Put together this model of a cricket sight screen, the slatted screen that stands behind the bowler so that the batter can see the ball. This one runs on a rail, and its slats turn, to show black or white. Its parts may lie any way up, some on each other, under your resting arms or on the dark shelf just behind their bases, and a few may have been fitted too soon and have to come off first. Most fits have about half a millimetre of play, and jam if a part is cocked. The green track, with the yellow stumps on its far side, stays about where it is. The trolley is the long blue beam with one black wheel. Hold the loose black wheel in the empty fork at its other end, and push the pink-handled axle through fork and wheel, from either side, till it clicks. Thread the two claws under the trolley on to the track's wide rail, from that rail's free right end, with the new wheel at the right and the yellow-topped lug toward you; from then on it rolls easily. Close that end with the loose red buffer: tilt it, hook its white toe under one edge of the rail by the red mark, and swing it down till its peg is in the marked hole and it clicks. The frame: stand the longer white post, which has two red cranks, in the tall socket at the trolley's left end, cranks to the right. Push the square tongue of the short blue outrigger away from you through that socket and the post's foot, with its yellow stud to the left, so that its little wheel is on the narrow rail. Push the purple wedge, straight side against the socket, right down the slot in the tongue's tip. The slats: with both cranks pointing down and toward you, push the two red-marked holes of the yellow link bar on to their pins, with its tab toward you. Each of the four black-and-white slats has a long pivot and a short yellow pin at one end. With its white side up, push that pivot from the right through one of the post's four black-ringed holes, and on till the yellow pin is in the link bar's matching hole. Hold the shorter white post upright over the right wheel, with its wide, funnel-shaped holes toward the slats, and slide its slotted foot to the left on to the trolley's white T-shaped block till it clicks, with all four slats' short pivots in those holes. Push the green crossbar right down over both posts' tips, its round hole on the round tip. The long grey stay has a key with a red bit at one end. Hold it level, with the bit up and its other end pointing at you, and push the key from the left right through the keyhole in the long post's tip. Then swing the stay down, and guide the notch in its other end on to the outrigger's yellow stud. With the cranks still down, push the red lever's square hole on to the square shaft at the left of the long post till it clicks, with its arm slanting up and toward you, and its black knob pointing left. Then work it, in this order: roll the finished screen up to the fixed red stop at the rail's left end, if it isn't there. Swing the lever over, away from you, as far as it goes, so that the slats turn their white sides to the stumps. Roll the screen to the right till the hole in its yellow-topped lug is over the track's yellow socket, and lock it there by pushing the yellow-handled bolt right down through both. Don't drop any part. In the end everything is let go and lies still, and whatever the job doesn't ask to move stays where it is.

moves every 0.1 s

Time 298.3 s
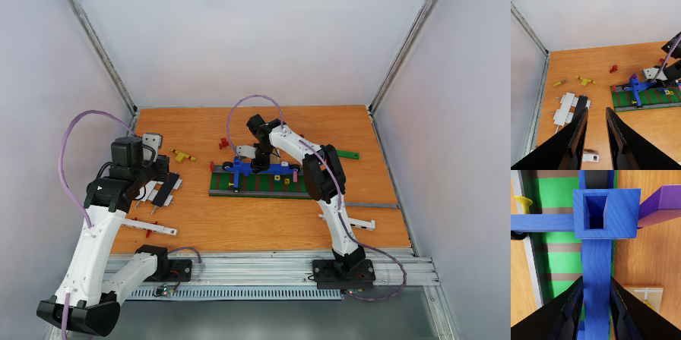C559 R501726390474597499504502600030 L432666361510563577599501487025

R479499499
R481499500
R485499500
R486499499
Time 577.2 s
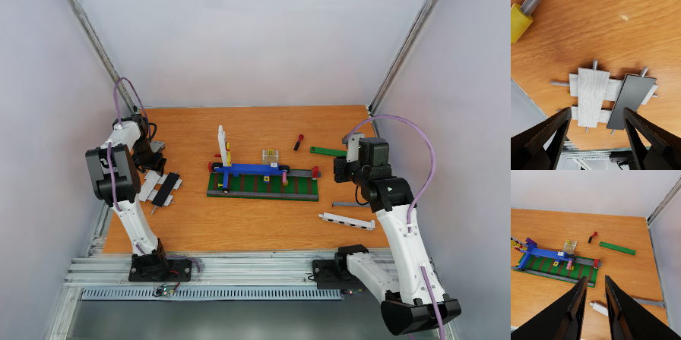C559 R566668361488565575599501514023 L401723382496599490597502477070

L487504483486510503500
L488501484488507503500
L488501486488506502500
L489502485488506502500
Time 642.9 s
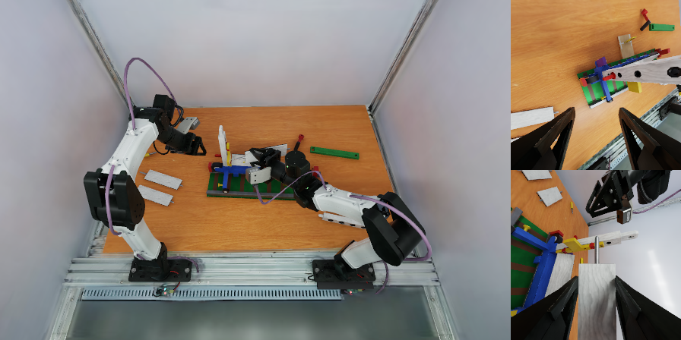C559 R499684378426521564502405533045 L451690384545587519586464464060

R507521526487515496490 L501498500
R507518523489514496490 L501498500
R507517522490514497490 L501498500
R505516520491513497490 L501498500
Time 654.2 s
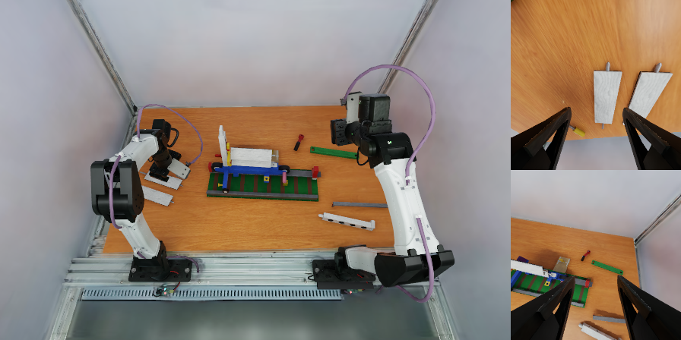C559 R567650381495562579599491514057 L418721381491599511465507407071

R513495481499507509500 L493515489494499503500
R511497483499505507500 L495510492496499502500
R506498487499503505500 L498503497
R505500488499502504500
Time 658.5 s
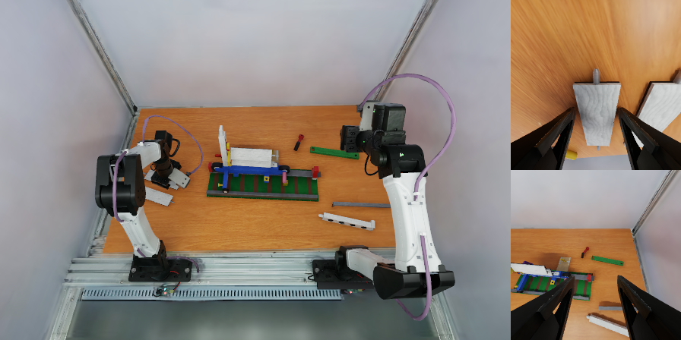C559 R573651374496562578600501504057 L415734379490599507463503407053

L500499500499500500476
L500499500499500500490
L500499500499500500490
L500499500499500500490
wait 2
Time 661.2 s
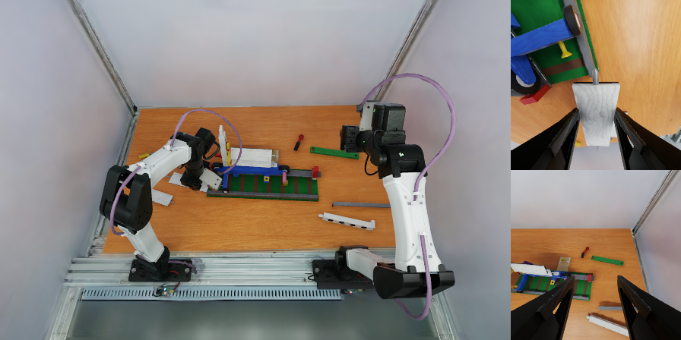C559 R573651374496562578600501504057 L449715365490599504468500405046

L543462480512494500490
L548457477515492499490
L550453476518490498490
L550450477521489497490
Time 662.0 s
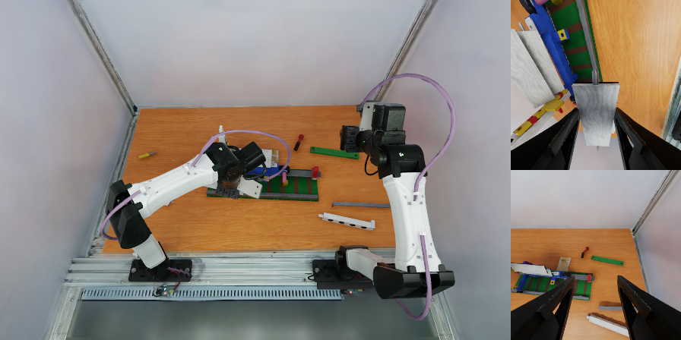C559 R573651374496562578600501504057 L484690352497594533474531409046

L548449512530486485490
L548455519529486485490
L545461525528487486490
L543463530528488486490
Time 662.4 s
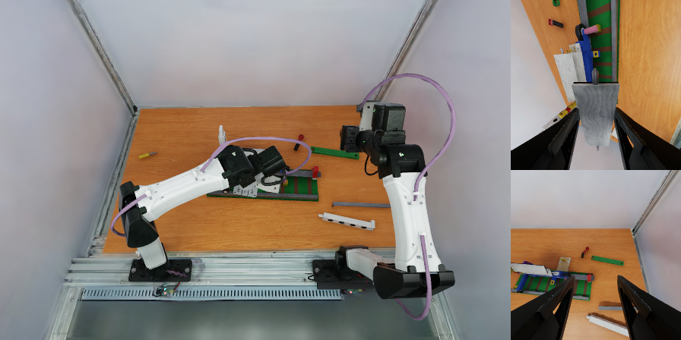C559 R573651374496562578600501504057 L498680354502585552484552416046

L538465530526490486490
L538467533526491487490
L538467536527492488490
L538468537526492488490
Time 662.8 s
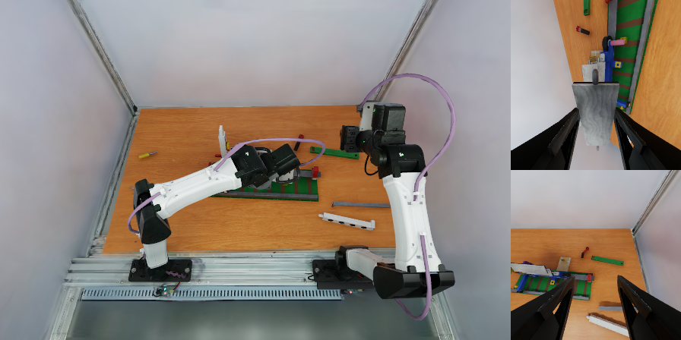C559 R573651374496562578600501504057 L507675362503574567492567426046

L536477541526492491490
L532483544525492493490
L529487545524493495490
L524495545521493497490
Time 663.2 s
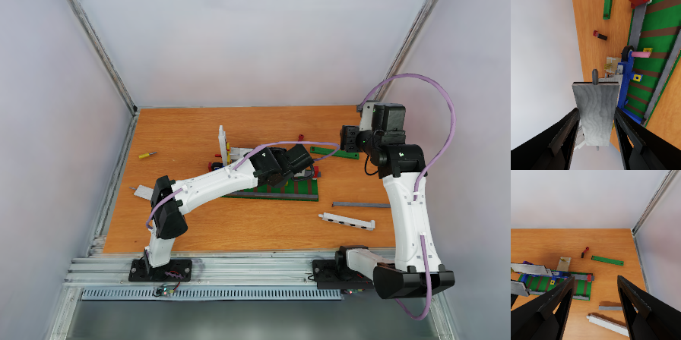C559 R573651374496562578600501504057 L516678371500564577493577436046

L520499545520494498490
L513495539517494497490
L510500535516495497490
L508504530514495498490
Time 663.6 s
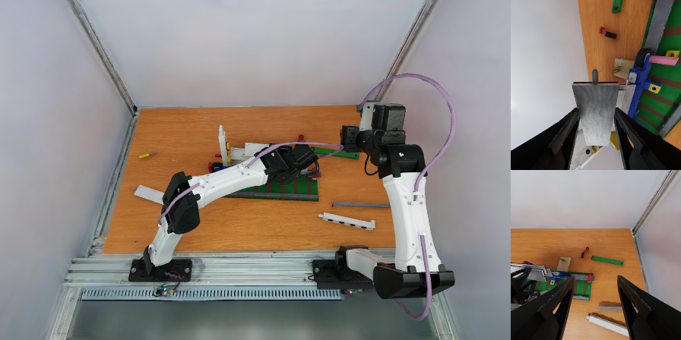C559 R573651374496562578600501504057 L519683381496557582492581442046

L507503524512496497490
L504510521510496499490
L502512518508496499490
L501506514508496498490
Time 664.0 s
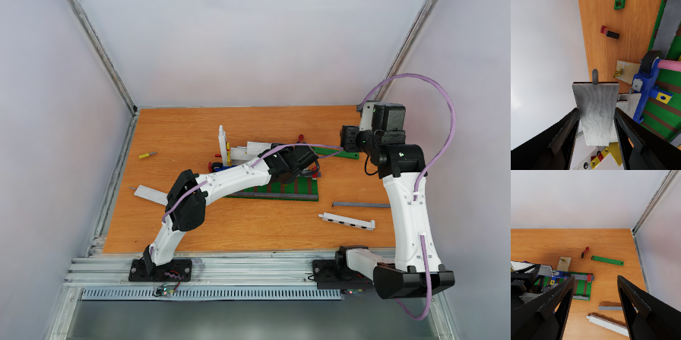C559 R573651374496562578600501504057 L521689385495555583490583444046

L496500512508497497490
L490495509508497497490
L489491508508497496490
L489482508508496494490
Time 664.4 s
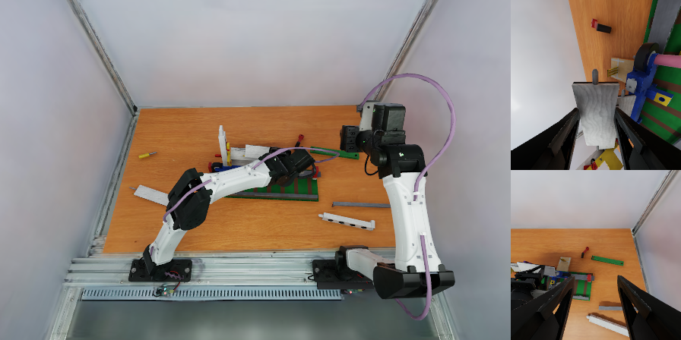C559 R573651374496562578600501504057 L519696386492556582486581443046

L491472507509496492490
L490469506510497491490
L488469505509497492490
L487470505509497492490
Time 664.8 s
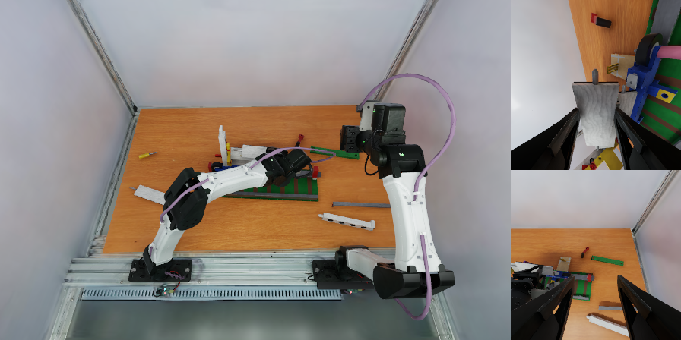C559 R573651374496562578600501504057 L516696387492556582486581443046

L492470505509497492490
L495472504509497492490
L498473504508497492490
L498474504508497492490
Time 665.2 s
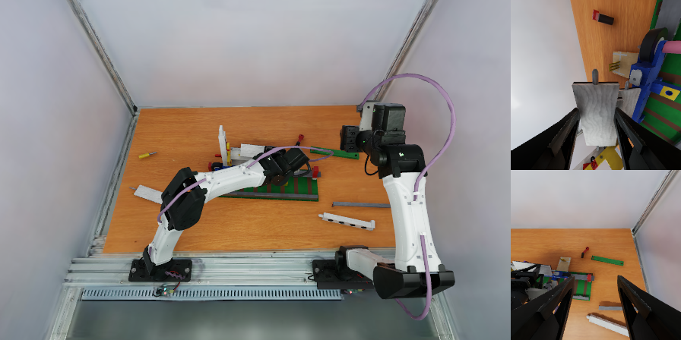C559 R573651374496562578600501504057 L514695387492555583487582444046

L498474504508497493490
L498474504508497493490
L498475504508497493490
L498480503507498494490
L499489502505498497490
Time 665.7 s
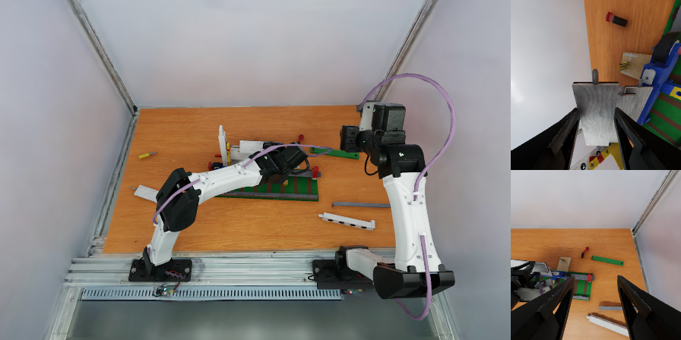C559 R573651374496562578600501504057 L514689388493551586492585448046

hold
L501505501
L502507500
L502508500
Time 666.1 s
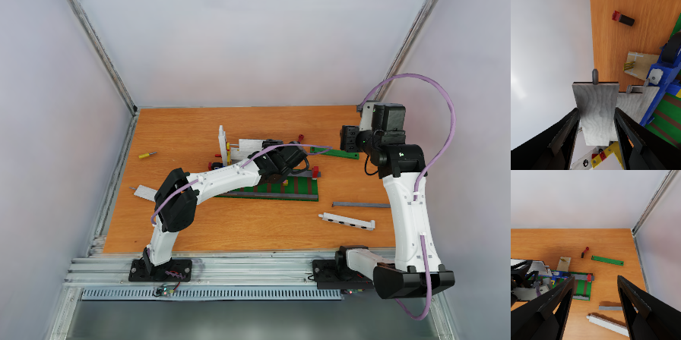C559 R573651374496562578600501504057 L514687388493549587495587451046

L502508500
L502508499
L502507500
L502507499
L502505500
L501502499
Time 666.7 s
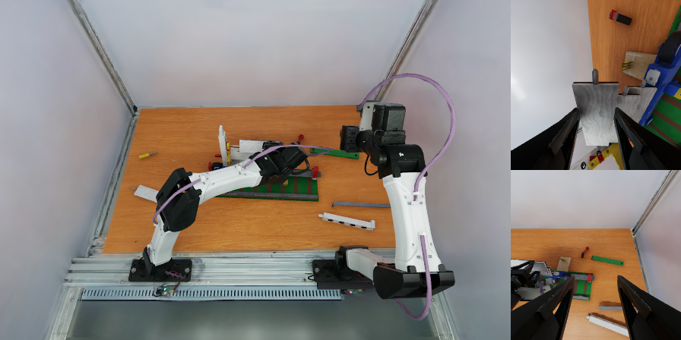C559 R573651374496562578600501504057 L514689388492549587493587450046

hold
L500498499
L500498500
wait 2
L501498499
L501498499
L501498500
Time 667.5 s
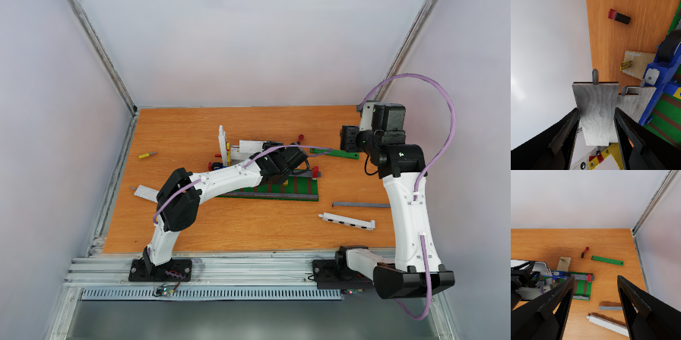C559 R573651374496562578600501504057 L514689388492550586493586450046

L500498500
L501498500
L501498499
L501497497
L500497497
L499497497
L496497499
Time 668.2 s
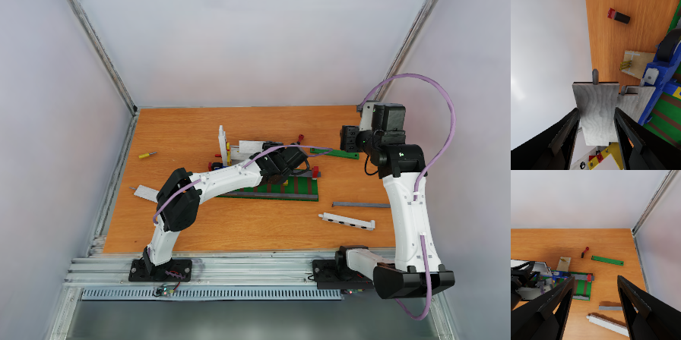C559 R573651374496562578600501504057 L513690388492550586493586450046

L494497500
L493497500
L493497499
L493497498
L492496498
L491494499
L491493500502500497490
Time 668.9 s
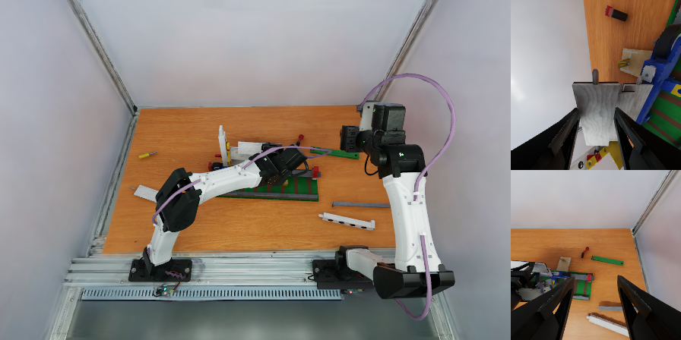C559 R573651374496562578600501504057 L512691388491550586492586449046

L490492501502500497490
L490493501
L489493501
L489494501
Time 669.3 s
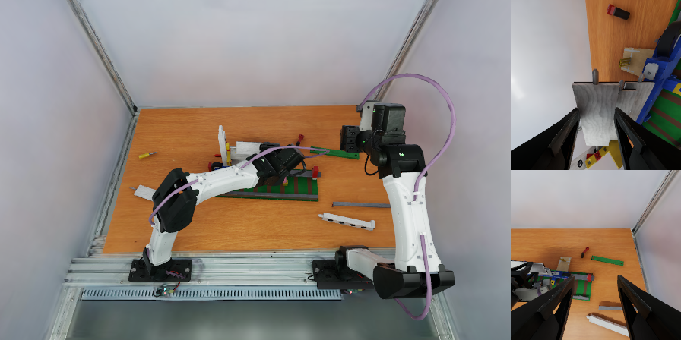C559 R573651374496562578600501504057 L511690387492550586494586450046

L490494501
L491495502
L492496502
L492496501
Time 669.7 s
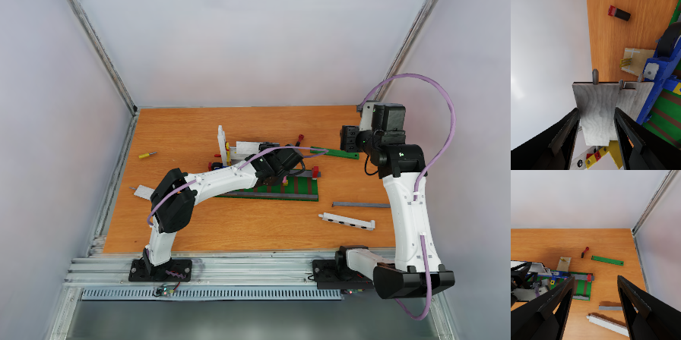C559 R573651374496562578600501504057 L511690387493549587494587450046

L491496501
L491496501
L492496501
L492497502
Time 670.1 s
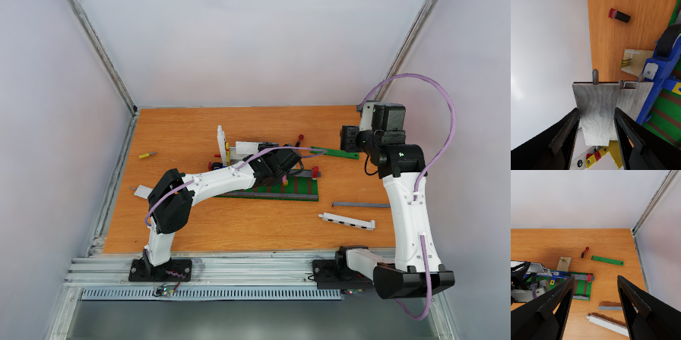C559 R573651374496562578600501504057 L511689387495550587495587450046

L493498503
L493500502500498503490
L493500502500498503490
L494500501500498503490
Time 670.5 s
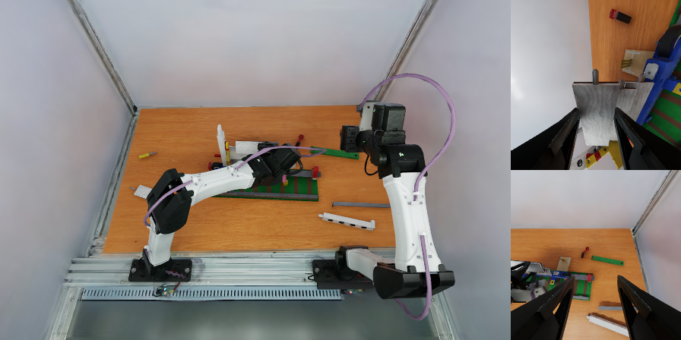C559 R573651374496562578600501504057 L511689387495549587496587450046

L494500501500498503490
L494500501500498503490
L494500502500498503490
L495499502500498503490
L495499502500498503490
L495499502
L495499502
L495499502501498502490
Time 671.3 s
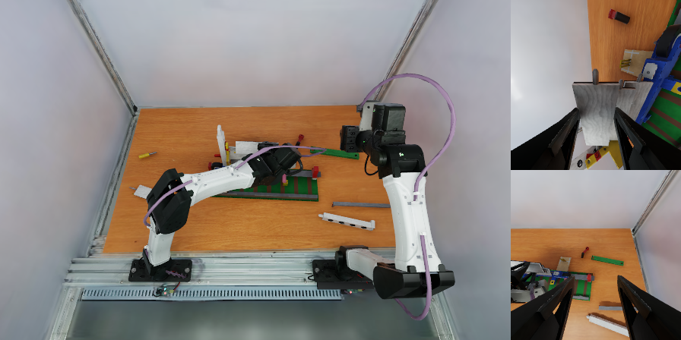C559 R573651374496562578600501504057 L510689387495550586496586449046

L496499503501498502490
L496500503501499502490
L496500503501499503490
L496500503501499503490
L496500502501499503490
L499500501501499503490
L502500500501499503490
L502500500501499503490
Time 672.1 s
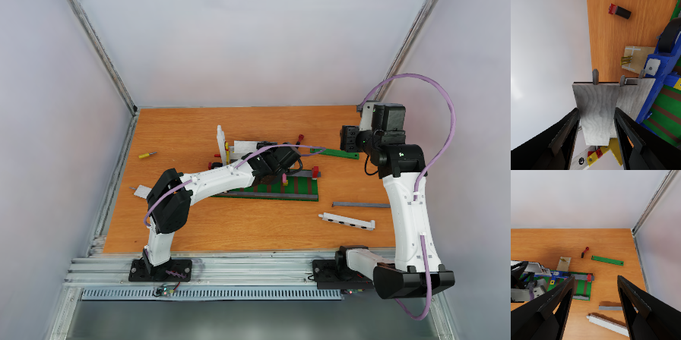C559 R573651374496562578600501504057 L508689388492551586494586449046

L508501499
L519497496502502498490
L525495494503504496490
L527494494503504496490
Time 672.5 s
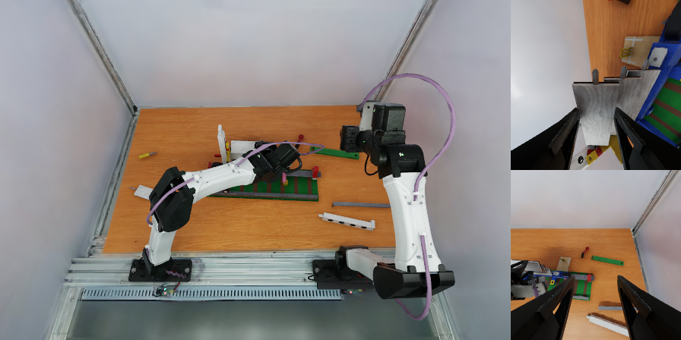C559 R573651374496562578600501504057 L506690389488552585492585447046

L527494494503504495490
L527494493503504495490
L526493493504505494490
L525493492504505494490
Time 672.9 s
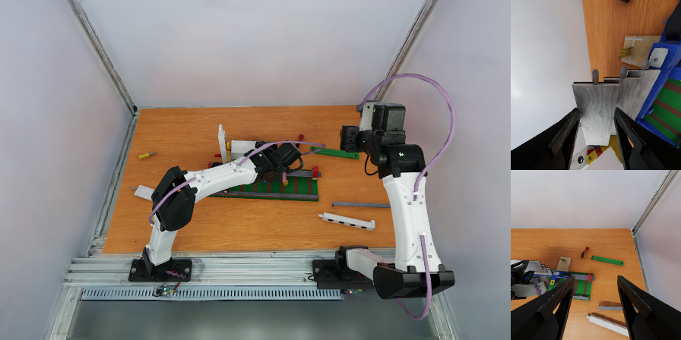C559 R573651374496562578600501504057 L507690389486552584492584447046

L526493492504505494490
L526493492504505494490
L523493494504504494490
L521493495503504494490
L519493497503504494490
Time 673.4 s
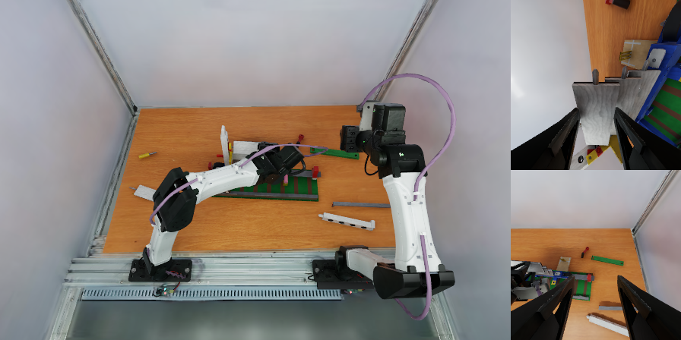C559 R573651374496562578600501504057 L509690388488550586492585449046

L514494500502503494490
L509496502501502496490
L504498502
L502499501
